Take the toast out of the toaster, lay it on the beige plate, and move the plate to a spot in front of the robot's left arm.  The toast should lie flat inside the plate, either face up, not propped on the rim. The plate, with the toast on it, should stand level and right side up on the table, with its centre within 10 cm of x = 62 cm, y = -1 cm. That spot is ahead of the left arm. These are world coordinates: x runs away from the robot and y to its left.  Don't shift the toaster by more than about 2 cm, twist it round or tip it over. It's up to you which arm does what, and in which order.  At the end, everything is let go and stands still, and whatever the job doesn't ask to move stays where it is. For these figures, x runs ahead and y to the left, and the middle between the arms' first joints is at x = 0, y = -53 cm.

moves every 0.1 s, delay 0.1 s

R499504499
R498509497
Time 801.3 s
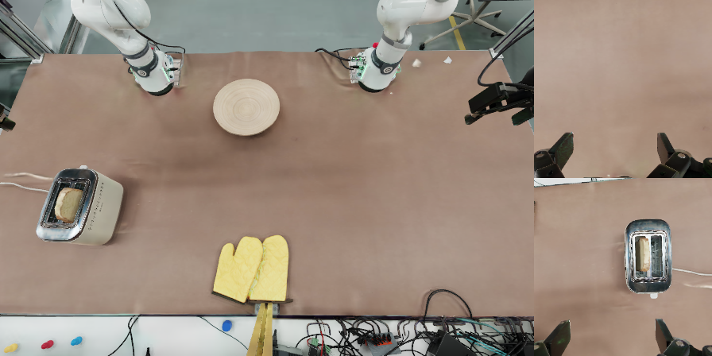C571 R350611314500600491400501504084e358567436 L611614315503600504400503505085e621568428

R494521493
R491531489501500500500
R487539487501500500495
R485543485502500500495
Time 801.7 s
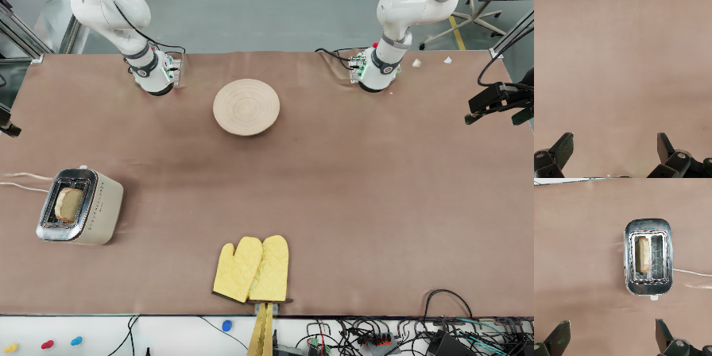C571 R349618311500600493400501505084e358567435 L611614315503600504400503505085e621568428

R484544485502499500494
R484544485
R484543485
R485542486501498500500
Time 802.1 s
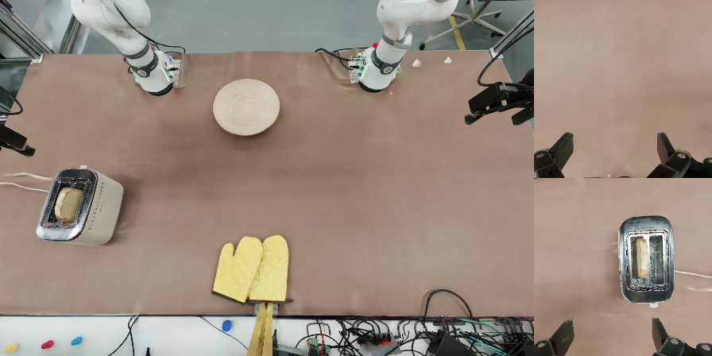C571 R345632306500600495400501506078e357568430 L611614315503600504400503505085e621568428

R485541487
R485541487501498500500
R485541486501499500494
R485542485501499500494
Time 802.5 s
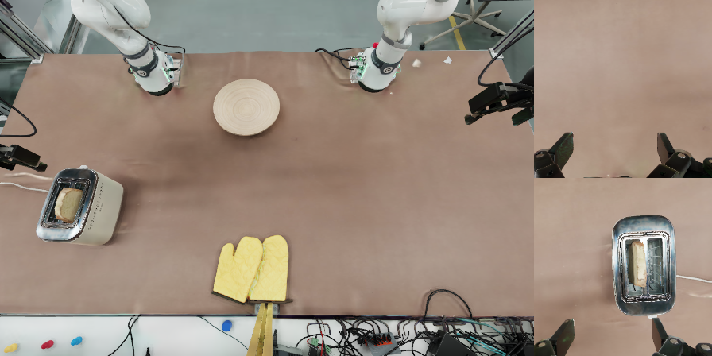C571 R342643303500600497400500506078e357570425 L611614315503600504400503505085e621568428

R485542485501498500492
R485542485
R488528489
R489525490500498500500
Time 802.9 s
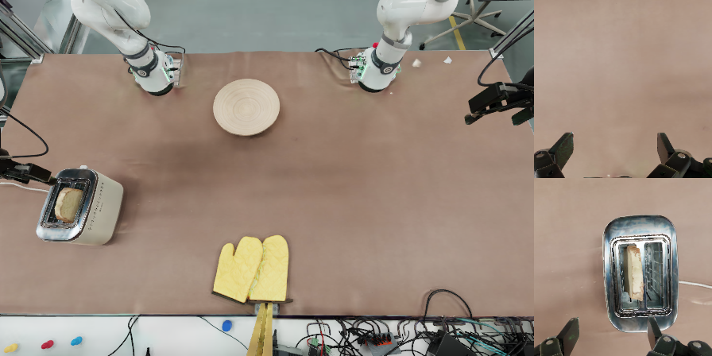C571 R338657299500600498400500506070e356573419 L611614315503600504400503505085e621568428

R490522491
R491520491
R492515493500498500500
R493514494
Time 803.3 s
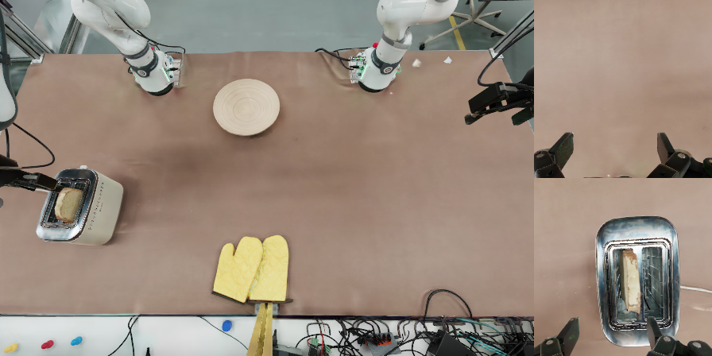C571 R336664296500600499400500506070e355575415 L611614315503600504400503505085e621568428

R493512494
R493510493
R493509493
R493508494
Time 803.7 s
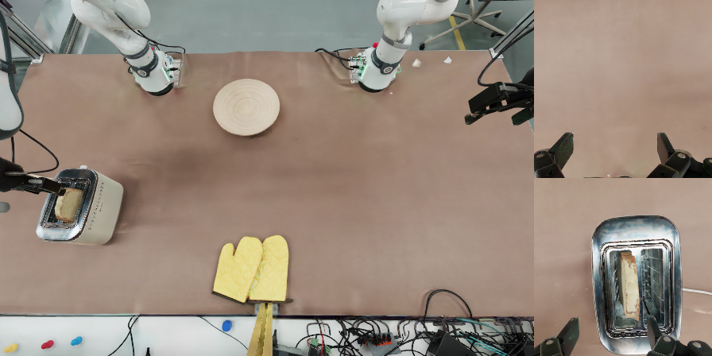C571 R335669295499600500400499506070e355576412 L611614315503600504400503505085e621568428

R494506494500498499500
R494506494
R494506493
R495504493
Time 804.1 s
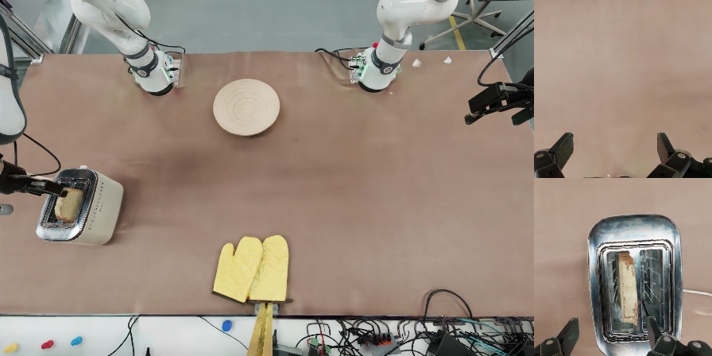C571 R334672295499600501400499506070e354577411 L611614315503600504400503505085e621568428

R496502493
R496500493
R497498494
R497497494
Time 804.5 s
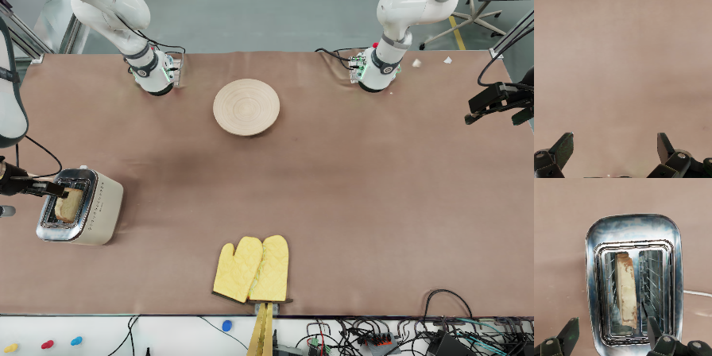C571 R334673295499600501400499506070e354577410 L611614315503600504400503505085e621568428

R497497494
R497498494
R497498495
R497498495
R497498495
R497498495
R497498495
R498498495
R499499496
R501500497
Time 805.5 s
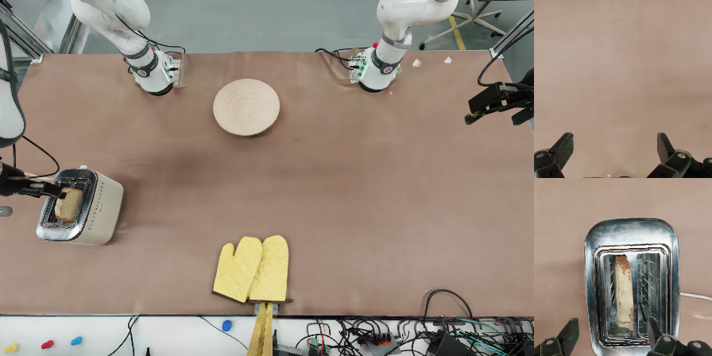C571 R333672294499600500400499505070e354577410 L611614315503600504400503505085e621568428

R502501498
R503500499
R502500500
hold
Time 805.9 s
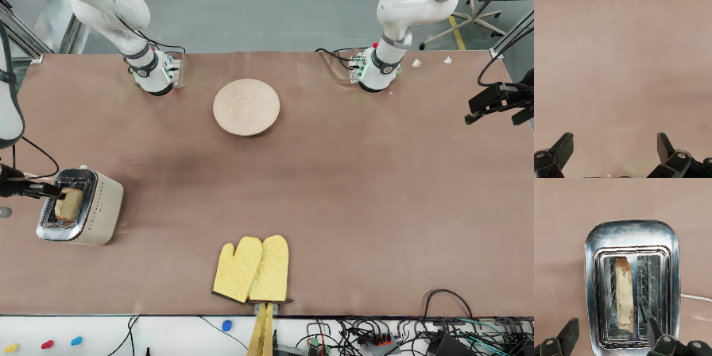C571 R333672293500600500400500504070e354578409 L611614315503600504400503505085e621568428

hold
R501503500
R501507500
R500517499
R500526499
R500523500
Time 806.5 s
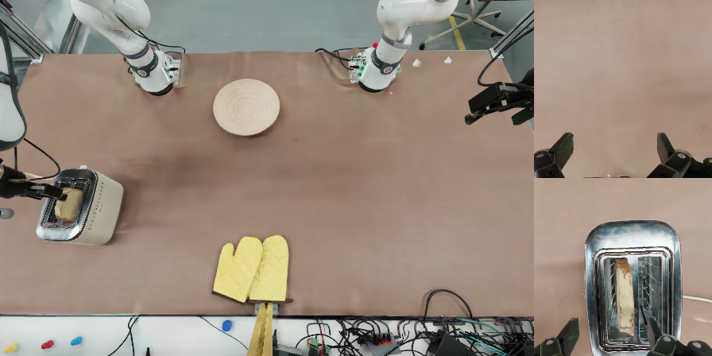C571 R333674293500600500400500504070e353578408 L611614315503600504400503505085e621568428

R500525502500501500495
R501522503500501500495
R501520504500500500495
R502516505
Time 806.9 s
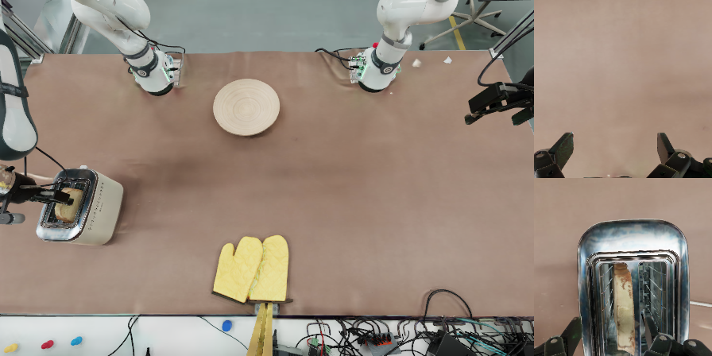C571 R332682291500600500400500504065e353580406 L611614315503600504400503505085e621568428

R502513505500500500494
R502511505500500500495
R502510505500500500495
R502510505
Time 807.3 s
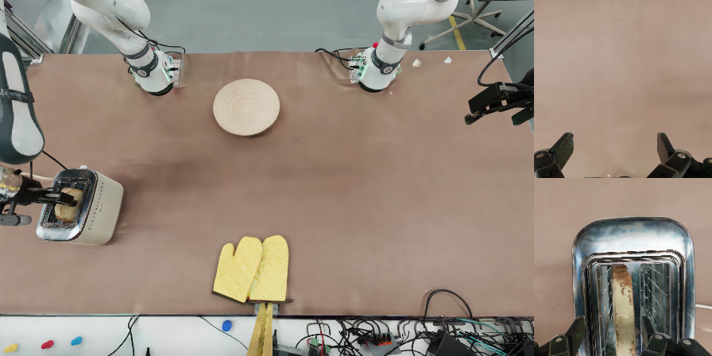C571 R332686291500600500400500505059e353582404 L611614315503600504400503505085e621568428

R502509505
R502508505
R502508505
R502506505499500500460
